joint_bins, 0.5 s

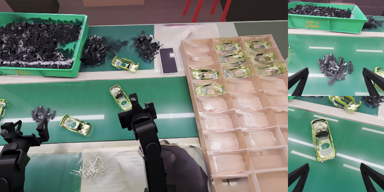R joints -11 8 4 -99 -14 11 62, 487 -176 62, 71 22 -67, 29 -96 0, 93. L joints -3 -4 2 105 6 0 -32, 450 228 64, 94 0 -35, 1 -100 3, 99. Camera 223 -202 748, 42 -2 -91, -5 -100 0

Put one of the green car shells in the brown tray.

104 129 140 155 116 149 130 236 128 128 128 128 128 128 128 252
